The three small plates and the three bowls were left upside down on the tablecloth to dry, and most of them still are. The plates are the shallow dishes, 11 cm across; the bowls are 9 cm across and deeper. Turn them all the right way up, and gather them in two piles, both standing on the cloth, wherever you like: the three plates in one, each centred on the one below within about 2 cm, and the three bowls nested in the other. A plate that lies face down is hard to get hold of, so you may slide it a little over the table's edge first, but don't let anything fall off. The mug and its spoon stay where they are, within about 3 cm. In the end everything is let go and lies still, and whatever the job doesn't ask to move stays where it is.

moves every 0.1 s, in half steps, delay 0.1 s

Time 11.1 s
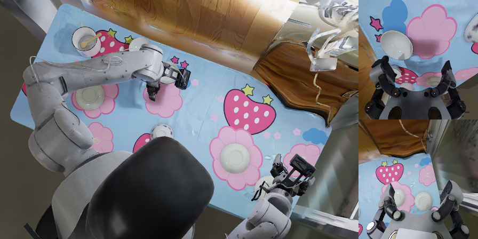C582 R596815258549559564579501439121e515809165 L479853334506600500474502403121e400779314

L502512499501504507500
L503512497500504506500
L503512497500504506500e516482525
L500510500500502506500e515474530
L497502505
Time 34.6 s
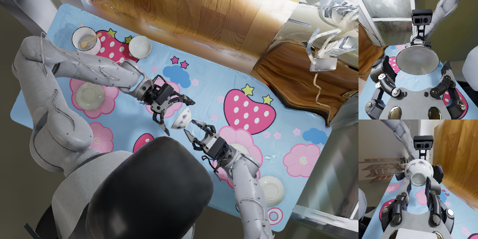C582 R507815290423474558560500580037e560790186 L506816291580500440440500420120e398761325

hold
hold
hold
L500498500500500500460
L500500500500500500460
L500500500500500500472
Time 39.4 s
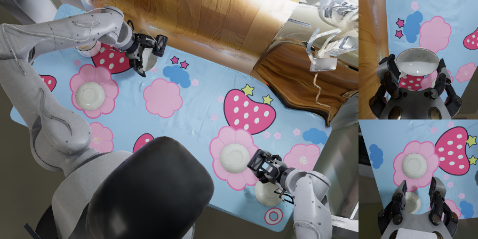C582 R570844261452581535557498582059e582752173 L471840351540590482480489403099e389742326

R550526481485498479500 L479516552508492519490e514526504
R551526483486498478500e506474526 L479516552508492522490e517530504
R550528481485500476500e506472532 L475522548508490525490
R553526482482498473500 L481520542508490522490
R547526484482498476500 L487514537508492519490
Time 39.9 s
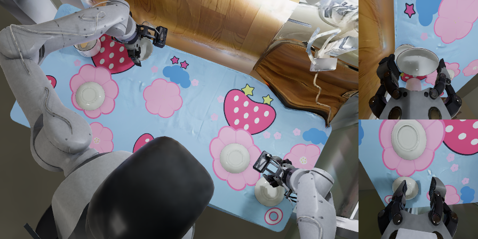C582 R582851255468592523556499583059e583749178 L464845362522597491488493401099e393747327

R526516494490500485500 L494508524505496509490
R522514495491500487500 L494508521505496512490
R526516491489498483500e500482531 L487512524506494519490
R519512494491498487500e500478531 L496508517505496512490
R519510494490498485500 L497510515505496509490
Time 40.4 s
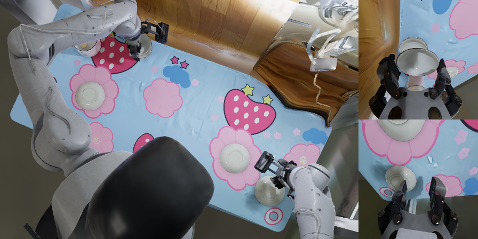C582 R590856252482598513556499583059e583747183 L462848368509600496493497400099e398751329

R519512494490498485500 L493512516506494513490
R513512497491498487500 L496512514505496512490
R510508499494500492500 L499508508502498506490
R504508499495500494500e498488525 L498502507
R506510498494500492500e496486527 L498498504
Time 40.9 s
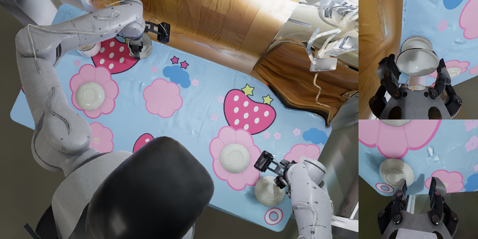C582 R593859251493600505556499583059e582746189 L461851370501600499496499400099e402754330

R507508499494498492500 L498498504
R508508501496498493500 L498498504
R509510498496500493500 L500498503
R505510496495500494500 L500498503
R500506500
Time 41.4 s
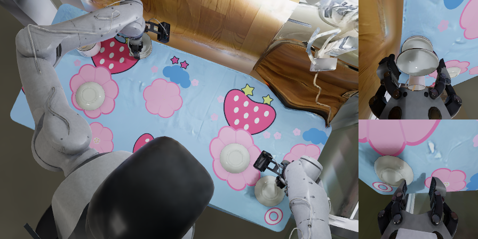C582 R595861250499600501555499583059e582745192 L461851370501600499496499400099e402754330

Re498492510
Re499492508
hold
hold
hold
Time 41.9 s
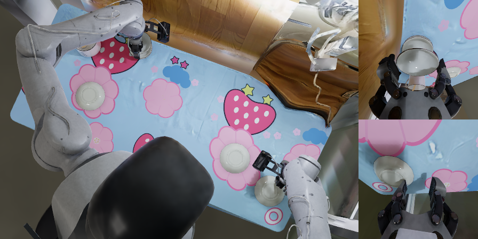C582 R595861251500600500555500583059e582744194 L461851370501600500496500400099e402754330

hold
hold
hold
hold
R500498500501500502460 L500504500
R500500500501500502460 L500510500
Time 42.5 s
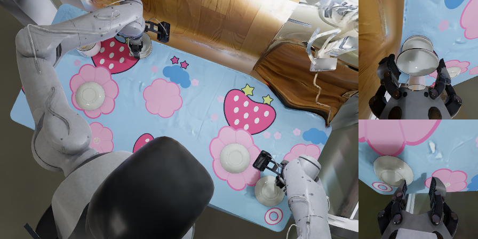C582 R595861251499600501555500583047e582744194 L460851371500600500497500400099e402754330

R503500497500500500460 L503514500
R500500497500500500472 L503516497
R500500497500500500485 L502516496
Re498488510 L500516494
Re498488513 L502514496
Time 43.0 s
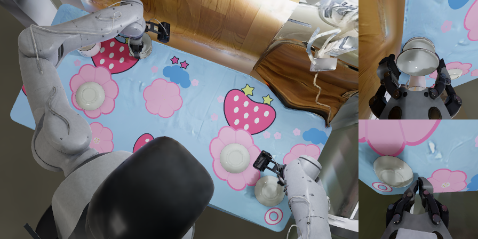C582 R595862250499600501555500583000e582744194 L461854371501600500497500400099e403755330

L502514496
R497500503 L502514496
L500516494
L502516496
L502516496
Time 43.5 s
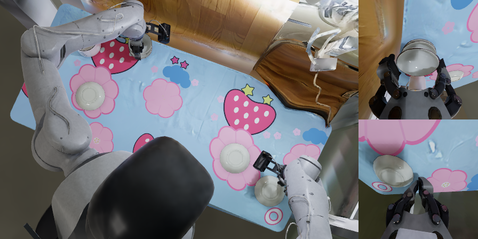C582 R595861250500600501555500583000e581743195 L461857371501600500497500400099e404756330

L502516496
Re498488513 L500514494
Re498488513 L500512494
L500512494
L500512494
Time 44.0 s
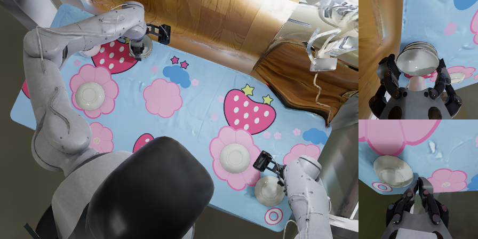C582 R595861251500600501555499583000e581741197 L461859371501600500497500400099e405758330

L500510494
L502510496
L502512496
L500512494
R500500500 L500500500
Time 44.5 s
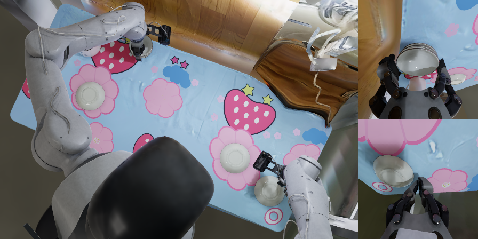C582 R595861250500600501555500583000e581741197 L461861372501600500497500400099e406759330

hold
hold
hold
hold
R500504500 L502502499500500500523
R500510500 L502502499500500500523
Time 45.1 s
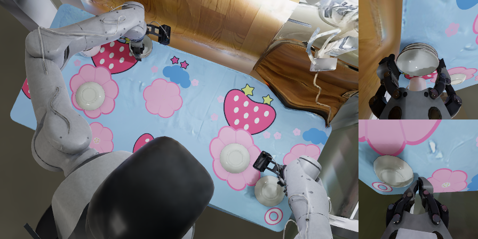C582 R595862250499600501555500583000e581741197 L461861372501600500497500400100e406759330

R502514499 L502500499500500500518
R502514499
R503514500
R502512499
R500500500
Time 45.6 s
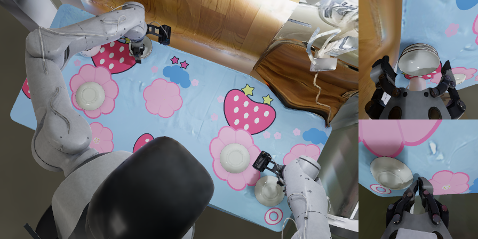C582 R595864250499600501555500583000e581743198 L461861372500600500497500400120e406759330

R500500500
hold
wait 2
R502508499
R503512500
R501514502
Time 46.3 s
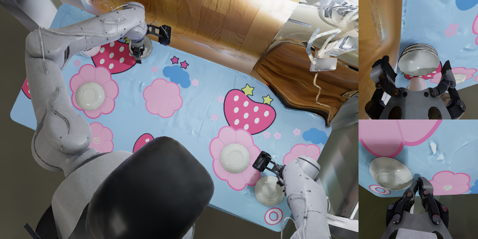C582 R596865250499600501555500583000e580744198 L461861371501600500497500400120e406759330

R501514502
R500516500
R500512500
R500508500
R500500500
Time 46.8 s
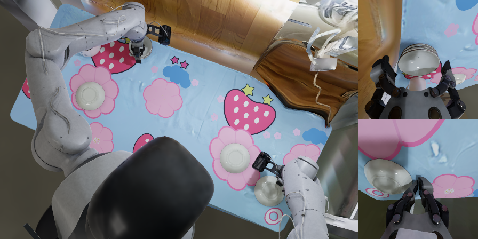C582 R596868250499600501555500583000e580746199 L461861372501600500497500400120e406758330

R500500500
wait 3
R500496500 L498470501
R500494500 L498440501
R500492500 L504444505
R498496494 L503444503502494499500
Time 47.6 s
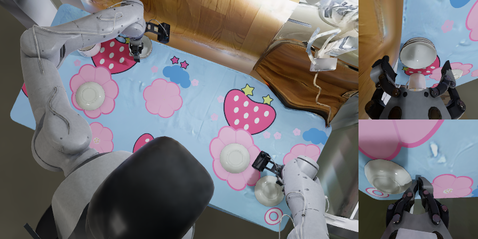C582 R596868251500600501555500584000e580746199 L461853371500600500497500400120e403755330

R497498490 L497434497500488500500
R494498487 L498424501502486499500
R493498482 L493428498502486499500
R490498479 L486428493502484499500
R490498479 L484428493502484499500
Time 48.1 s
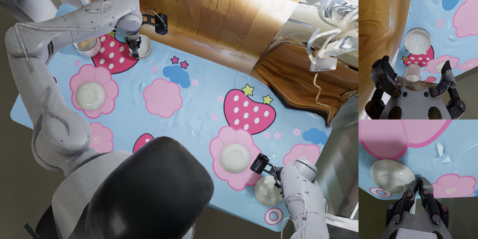C582 R594867248499600501555500584000e581744197 L459837370500600499509499400120e397748329

R486498475 L477432488502482499500
R483500467 L470436483502482499500
R479500463 L468440480500482500500
R478500461 L462446477500480500500
R478500461 L455452475502480499500
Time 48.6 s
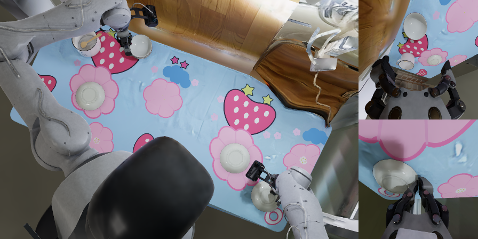C582 R589867242500600501555499584000e582742191 L451821365500600499527499404120e387737325

R480500464 L457460477502482499500
R475500458 L458470475500484500500
R473498452 L457478474500484500500
R468500446 L451484470500484503500
R469500448 L449488470500482503500
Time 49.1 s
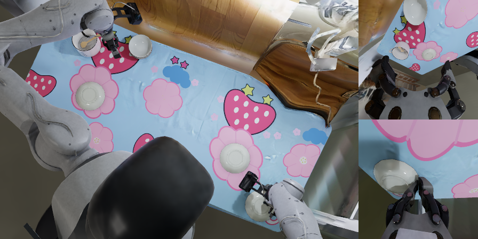C582 R583867231500600501555499584000e583740183 L439812358501600500544500410120e378724315

R474500457 L450494469500482500500e480442462
R477498464e500504460 L447498469500484500500e485440460
R486498478e500506469 L444504468500484503500
R489500483 L447508469498482501500
R496488493 L449512467498482501500
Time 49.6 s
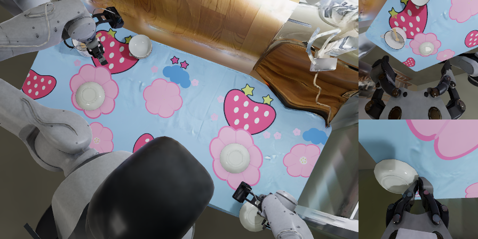C582 R578867223500600501555499584000e583739175 L427812351501600500557499418120e373712306

R502476499 L449516467498482501500
R504452505 L453520469498484501500
R503432503 L454522471498484501500
R503448503 L469516479500490500500
R504476502 L469520479500490500500
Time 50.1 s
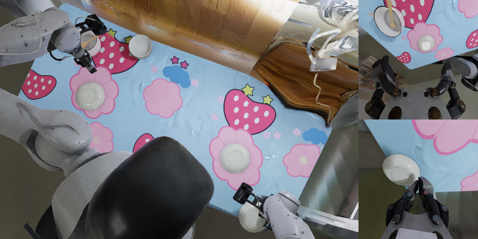C582 R578857224500600501555499584000e583735171 L416816344501600500568499427120e371706299

R500496497 L464528476500486500500
L458536472498484501500
L458538472498484501500
L462542474497484500500e507492505
L464544473497484500500e508496509
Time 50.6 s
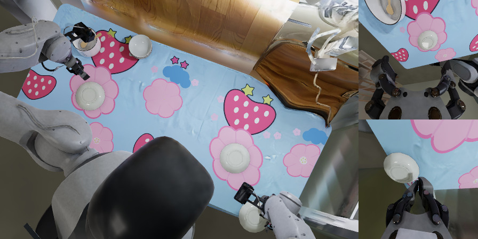C582 R578856223500600501555499584000e583734170 L408823339501600501576499435120e371704297

L462546477498484501500
L466548479498484501500
L472552482498486501500
L474554482498486501500
L479556484498486501500
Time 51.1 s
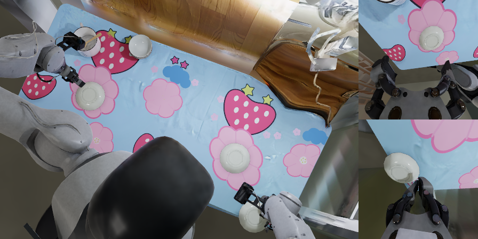C582 R578856223500600501555500583000e583734170 L401835334501600500584499446120e372706300

L480556486498486501500
L482558489497486500500
L484558490498488501500
L488554492500490500500
L491546492500492500500
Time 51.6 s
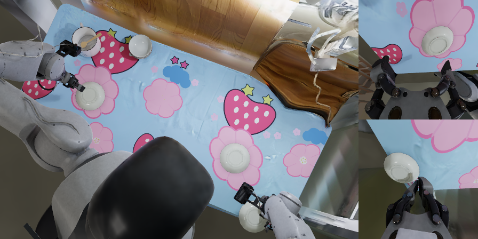C582 R578856223500600501555500583000e583734170 L397850332501600500591499458120e373714307

L492530496
L495524497
L496524498
L496524498
L497514500
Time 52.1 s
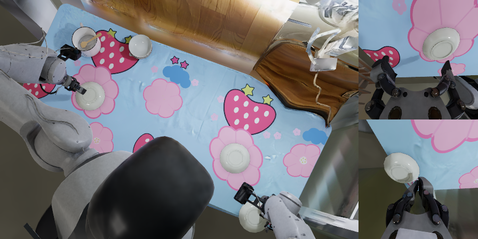C582 R578856223500600501555500583000e583734170 L396857331501600500591499459120e374719311

L497512500
L497512500
L497514500
L497514500
L497514500
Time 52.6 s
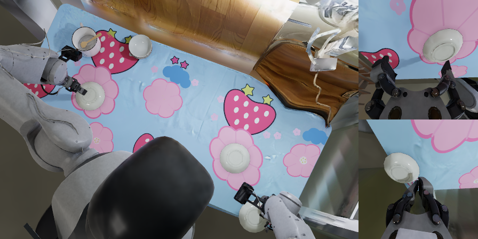C582 R578856223500600501555500583000e583734170 L396859331501600500591499459120e375721312

L497512500
L497508500
L499504498
hold
hold
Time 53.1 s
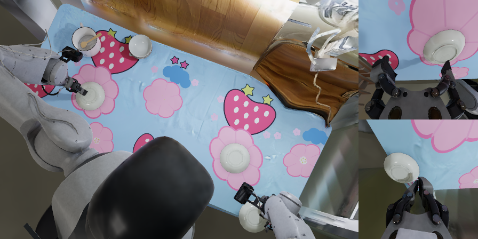C582 R578856223500600501555500583000e583734170 L396861331501600500591499459120e375723313

R495486522500496500500
R488474544500490500500
R484476561502488499500
R482488560502490499500
R482496560500492500500
R482498560500494500500
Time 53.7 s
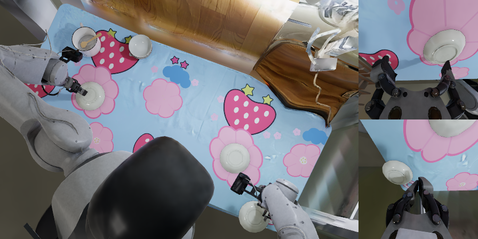C582 R575852234499600501550500586000e583733178 L396861331501600500591499459120e375723313

R482498560500494500500e498514547
R483500557500494500500e496518545
R481504558500494500500
R481504558500494500500
R480504559500494500500
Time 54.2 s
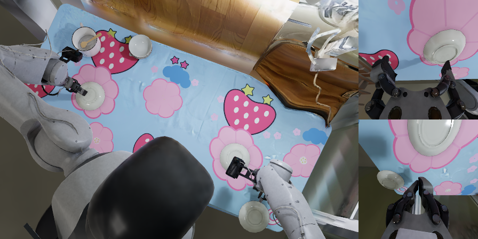C582 R571852248499600501547500588000e582735190 L396861331501600500591499459120e375723313

R481504558500494500500
R480506559500494500500
R480506559500494500500
R478508558500494500500e485526544
R480510557502494499500e484528543
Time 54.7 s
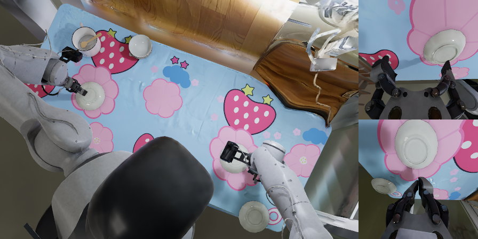C582 R566853262499600501543500590000e579738203 L396861331501600500591499459120e375723313

R477512556500494500500
R477512556500494500500
R485506539
R486508530500496500500
R487510532
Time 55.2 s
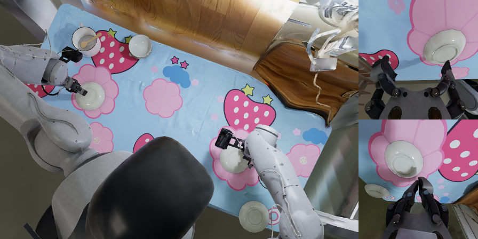C582 R563855273500600501540499592000e575743212 L396861331501600500591499459120e375723313

R485508526
R487508522501496502500
R490508522
R490508522500496500500
R492506515
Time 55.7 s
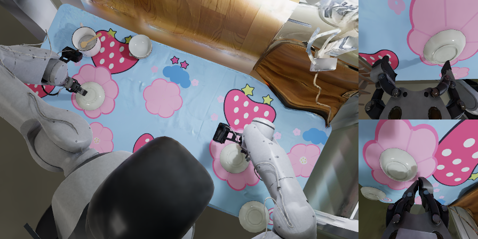C582 R561857279500600501538499593000e572745217 L396861331501600500591499459120e375723313

R492506512
R493508511500498503500
R492512512
R495512512500496500500
R493510511e489500518
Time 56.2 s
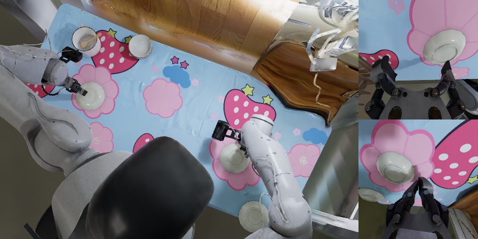C582 R560859281500600501536500593000e570747219 L396861331501600500591499459120e375723313

R494506508e492496512
R498500504
hold
hold
hold
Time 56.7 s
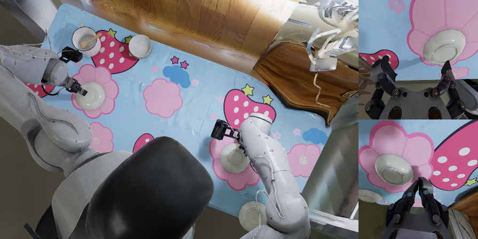C582 R560860282500600500535500594000e569748221 L396861331501600500591499459120e375723313

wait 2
R501516502
R504532502500502500500
R503536497
R499532498
R496520493
R494512484
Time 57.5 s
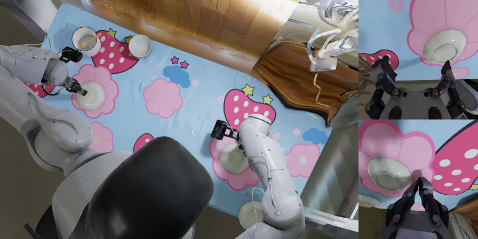C582 R560866282500600501536499593000e568751221 L396861331501600500591499459120e375723313

R491504474
R491502465
R487500454
R483500443
R483502436
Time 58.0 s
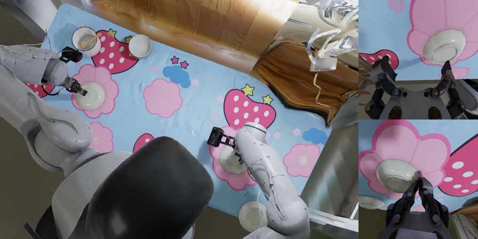C582 R557867275500600501536499593000e570750218 L396861331501600500591499459120e375723313

R481502435
R480500436
R480500436
R481502437
R480502436
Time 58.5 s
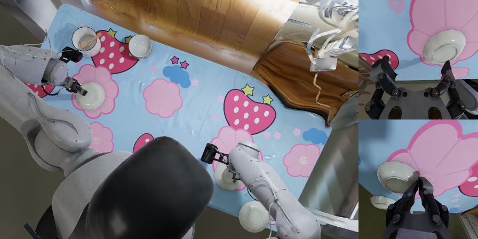C582 R551867260500600501536499593000e576747209 L396861331501600500591499459120e375723313

R480502436e518506453
R480500436e517508452
R475502437
R474502435
R482502445
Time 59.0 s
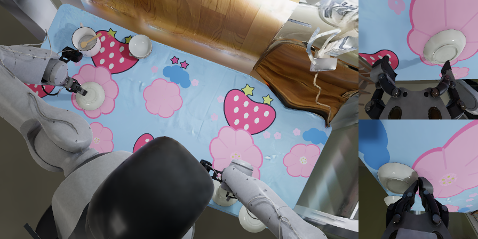C582 R546867246500600501536499593000e579748200 L396861331501600500591499459120e375723313

R487502456
R494502474
R496502483
R501488492
R503476497
